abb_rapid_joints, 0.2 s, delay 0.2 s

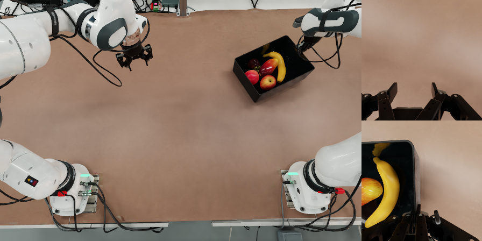R joints -7 23 1 -113 0 134 -30, 602 -581 106, -3 1 -100, 43 -90 -2, 6. L joints -30 2 -6 -121 1 123 -56, 446 210 244, -1 0 -100, 33 -94 0, 70. Camera -95 22 1034, 34 1 -94, -1 -100 -1
T_ROB_R: MoveAbsJ [-7.3,23.1,1.4,-112.6,-0.2,134.3,-30.1], vmax, fine, tool0;
T_ROB_R: g_MoveTo 5.8;
T_ROB_L: MoveAbsJ [-29.5,2.4,-6.5,-120.7,0.8,123.1,-55.8], vmax, fine, tool0;
T_ROB_L: g_MoveTo 70.3;

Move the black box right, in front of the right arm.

T_ROB_R: MoveAbsJ [-14.5,23.2,0.7,-112.3,3.8,133.4,-41.5], vmax, fine, tool0;
T_ROB_R: g_MoveTo 0.0;
T_ROB_L: g_MoveTo 69.8;
